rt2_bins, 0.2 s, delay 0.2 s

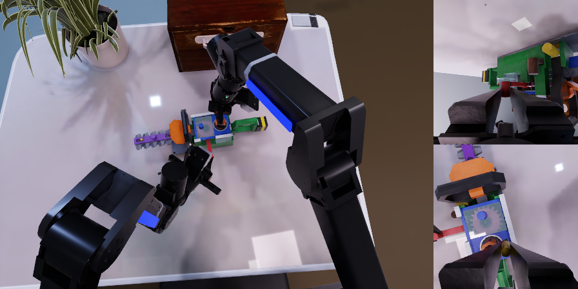R 508 -70 152, 7 25 -97, 97 -25 0, 11. L 380 -31 88, 62 -62 -49, 71 71 0, 14. Camera 206 -40 759, 30 -3 -95, -16 -99 -2

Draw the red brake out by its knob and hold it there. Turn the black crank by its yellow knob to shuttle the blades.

0 108 121 128 128 128 128 255 128 128 128 128 128 128 255
